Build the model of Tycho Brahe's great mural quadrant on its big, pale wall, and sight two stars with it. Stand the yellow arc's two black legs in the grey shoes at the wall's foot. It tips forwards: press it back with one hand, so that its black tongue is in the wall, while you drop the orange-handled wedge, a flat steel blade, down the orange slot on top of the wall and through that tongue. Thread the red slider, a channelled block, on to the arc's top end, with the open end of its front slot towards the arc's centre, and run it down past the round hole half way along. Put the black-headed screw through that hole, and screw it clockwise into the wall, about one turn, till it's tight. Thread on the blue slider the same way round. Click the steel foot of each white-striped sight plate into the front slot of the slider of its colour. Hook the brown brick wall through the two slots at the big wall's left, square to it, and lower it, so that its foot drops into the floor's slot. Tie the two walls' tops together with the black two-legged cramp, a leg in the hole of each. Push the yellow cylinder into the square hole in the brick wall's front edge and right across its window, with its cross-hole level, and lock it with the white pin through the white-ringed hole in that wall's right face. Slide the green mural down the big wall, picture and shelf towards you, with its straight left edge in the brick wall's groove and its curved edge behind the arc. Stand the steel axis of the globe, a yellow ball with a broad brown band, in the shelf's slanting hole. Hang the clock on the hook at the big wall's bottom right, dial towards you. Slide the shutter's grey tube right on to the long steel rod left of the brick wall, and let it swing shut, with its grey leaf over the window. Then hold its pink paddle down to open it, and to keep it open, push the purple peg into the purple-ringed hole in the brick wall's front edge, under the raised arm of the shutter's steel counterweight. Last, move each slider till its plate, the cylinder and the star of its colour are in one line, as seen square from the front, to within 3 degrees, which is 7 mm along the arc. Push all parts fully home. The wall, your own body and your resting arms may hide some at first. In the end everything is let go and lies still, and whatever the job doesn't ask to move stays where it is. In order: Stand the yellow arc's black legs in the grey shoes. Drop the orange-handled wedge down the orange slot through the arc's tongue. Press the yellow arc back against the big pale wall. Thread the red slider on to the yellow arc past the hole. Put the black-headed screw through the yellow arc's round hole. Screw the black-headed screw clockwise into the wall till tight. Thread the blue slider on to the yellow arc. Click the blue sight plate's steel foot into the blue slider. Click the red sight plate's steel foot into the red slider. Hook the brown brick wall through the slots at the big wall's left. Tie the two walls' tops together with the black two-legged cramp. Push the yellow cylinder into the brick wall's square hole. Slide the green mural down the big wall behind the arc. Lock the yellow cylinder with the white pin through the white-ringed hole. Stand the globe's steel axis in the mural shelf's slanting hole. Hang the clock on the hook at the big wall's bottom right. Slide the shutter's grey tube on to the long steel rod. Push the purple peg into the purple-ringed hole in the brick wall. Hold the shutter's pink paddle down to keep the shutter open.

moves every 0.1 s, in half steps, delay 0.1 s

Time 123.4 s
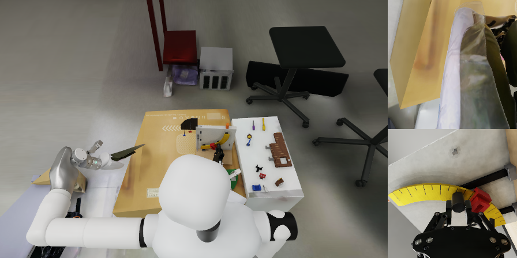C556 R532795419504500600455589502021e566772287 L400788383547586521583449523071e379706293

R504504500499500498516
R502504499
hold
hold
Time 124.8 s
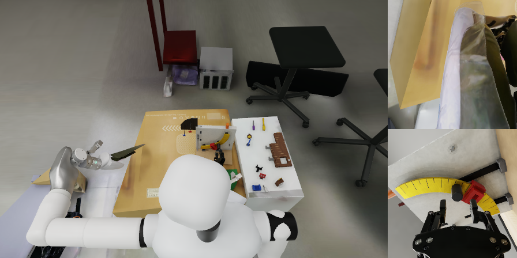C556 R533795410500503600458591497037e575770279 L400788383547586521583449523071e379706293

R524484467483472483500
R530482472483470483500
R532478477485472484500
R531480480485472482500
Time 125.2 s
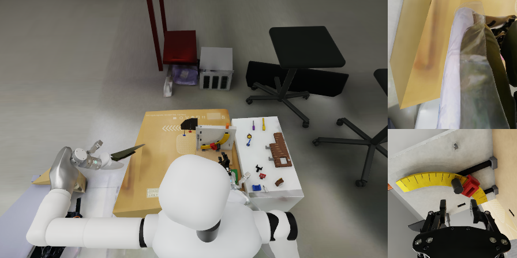C556 R537793404480517596472593477037e593764276 L400788383547586521583449523071e379706293

R529480481485472482500
R531480480485472482500
R531480480485472482500
R530478482485472484500
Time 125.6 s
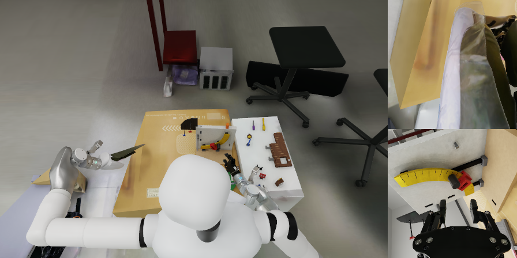C556 R542790400463533587490592461037e609754277 L400788383547586521583449523071e379706293

R530480482485472484500
R530484482487472481500
R527484481485472482500
R527486481485472482500
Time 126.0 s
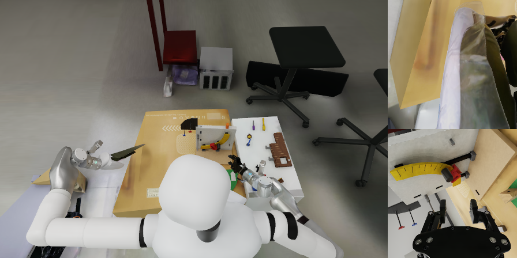C556 R546788395451548573509586450037e621743281 L400788383547586521583449523071e379706293

R529484485487472481500
R529488485487472481500e535450530
R527488486487472483500e529452532
R529492487485472484500
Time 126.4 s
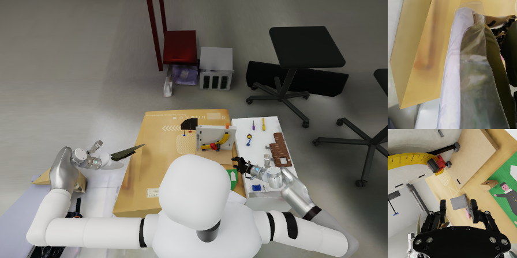C556 R551787390444562555531577445037e629732287 L400788383547586521583449523071e379706293

R529494487485472482500
R529498485485472482500
R529500485485472482500
R529502485487472481500
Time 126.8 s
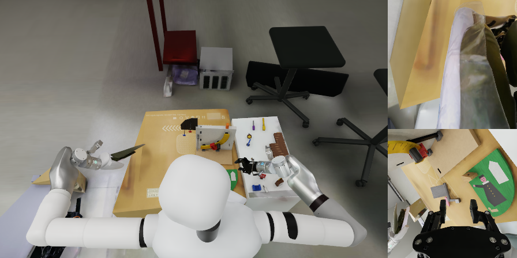C556 R556787385443575534552565444037e632725295 L400788383547586521583449523071e379706293

R525502486487472481500
R524504485485472482506
R523504487485472484506
R522508485485472484506
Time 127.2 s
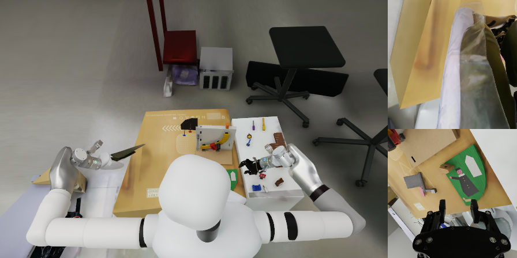C556 R562789381449585513571550451042e632723303 L400788383547586521583449523071e379706293

R520510484485472484500
R520512484484470485500
R519514482484470485500
R518514485485472484500
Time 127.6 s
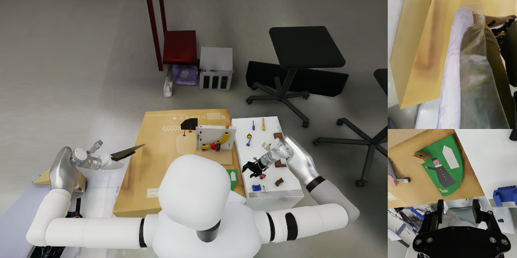C556 R568792376459591492586535462044e630723312 L400788383547586521583449523071e379706293

R517516483485472484500
R517516483484470485506
R516516481484470485506e489460555
R522516483485470484506
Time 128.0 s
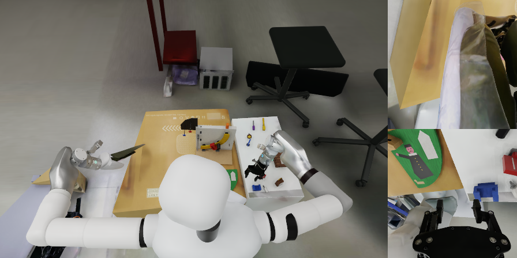C556 R572796371474593474595521478049e627720321 L400788383547586521583449523071e379706293

R526514484485470484500
R512508491492484490500
R511506494492486490500
R513510489489482489500e481466539
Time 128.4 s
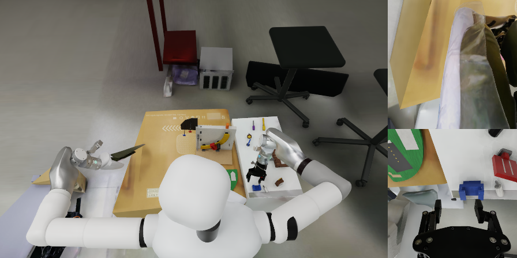C556 R576799368486592463599511491051e625712330 L400788383547586521583449523071e379706293

R511508489489480489500
R505502496496488495500
R503504497496492495500
R504504494494490496500e485480523
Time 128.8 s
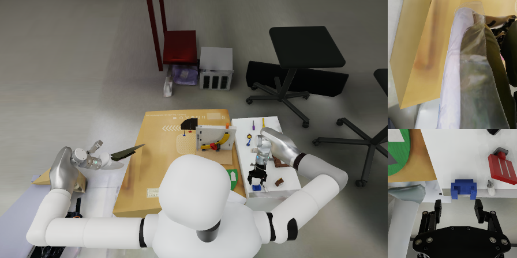C556 R579801367495591458600505500051e622708335 L400788383547586521583449523071e379706293

R504504492494488496500e482478526
R507504497495490493500
R505504496495490493500
R504504494496490495500
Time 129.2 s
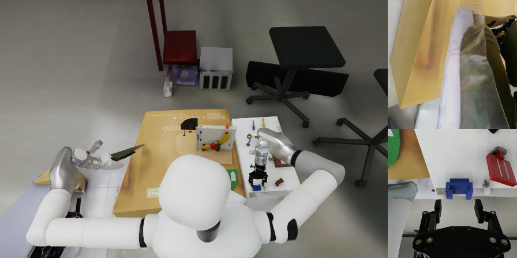C556 R580802365502589454600501507051e619705339 L400788383547586521583449523071e379706293

R501502497497494497500e487484516
Re490484512
R497498503
hold
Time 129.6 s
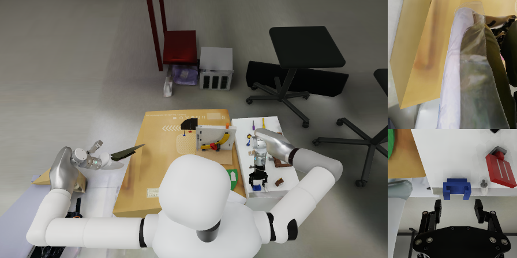C556 R581802365505588453600500510051e618704341 L400788383547586521583449523071e379706293

hold
hold
hold
hold
hold
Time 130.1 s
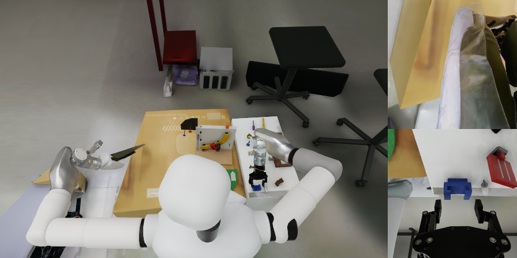C556 R580802365505588453600500510051e617704341 L400788383547586521583449523071e379706293

hold
R500514500
R500526500501502502500
R500528496498504501500
R500522494e488490513
R499518496e485484516
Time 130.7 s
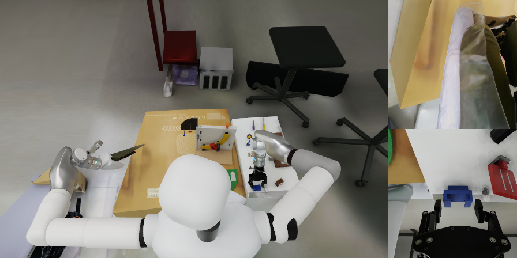C556 R580807364503588453600501508051e617705342 L400788383547586521583449523071e379706293

R504512500
R503512501500502500500
R501512497
R502514493e491492510
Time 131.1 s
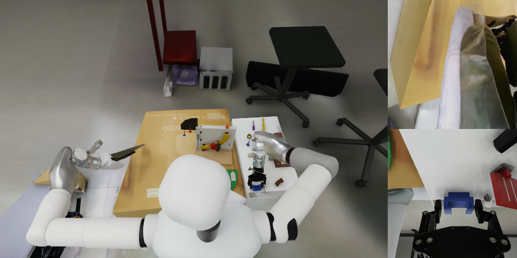C556 R580809365503588453600501507051e615703344 L400788383547586521583449523071e379706293

R500514494e489488511
R504506500
hold
R501500502500500500460
